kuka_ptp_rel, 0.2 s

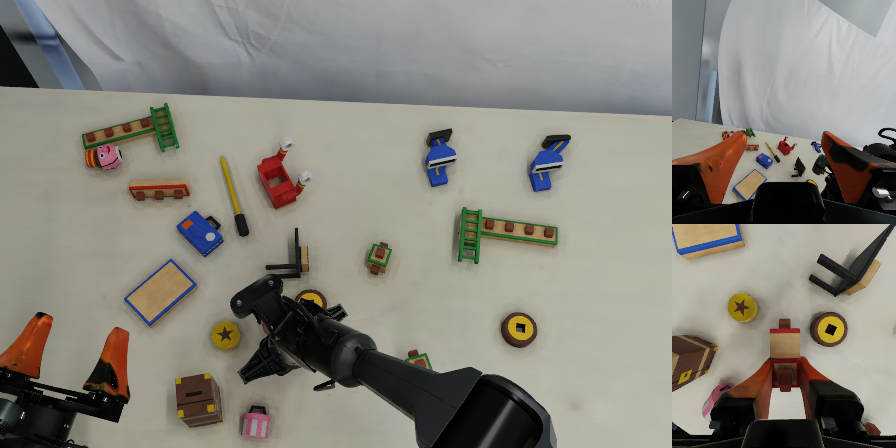R joints 46 118 -74 -3 37 19, 264 39 49, 21 16 -96, 61 -79 0, 31. L joints -8 10 -3 38 -10 -56, 199 252 284, 97 -19 11, -22 -94 27, 100. Camera -17 -42 989, 46 2 -89, 4 -100 0

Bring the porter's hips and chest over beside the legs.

R: PTP_REL {A1 -2.71, A2 -2.67, A3 1.92, A4 4.19, A5 0.90, A6 -8.73}
R: GRIP(0.0)
L: PTP_REL {A1 -2.31, A2 3.52, A3 -0.94, A4 -1.53, A5 -1.30, A6 -1.37}
